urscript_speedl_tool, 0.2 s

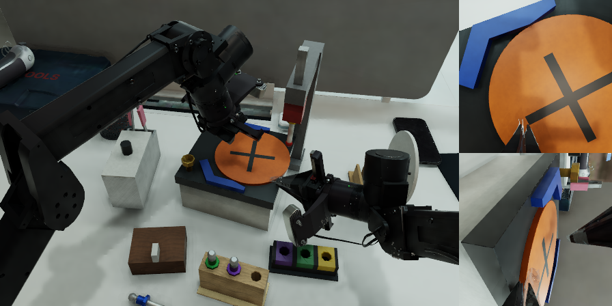R 99 495 431, -78 30 55, -25 -95 17, 0. L 0 463 516, 23 93 28, 77 1 -64, 0. Camera 606, 0 70 72, 100 0 0

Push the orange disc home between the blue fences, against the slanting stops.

speedl(in_tool([0.001, -0.019, 0.011, 0.00, 0.00, 0.00]), a=5) # right
rq_move(255) # right
speedl(in_tool([0.000, 0.000, 0.000, 0.00, 0.00, 0.00]), a=5) # left
rq_move(255) # left
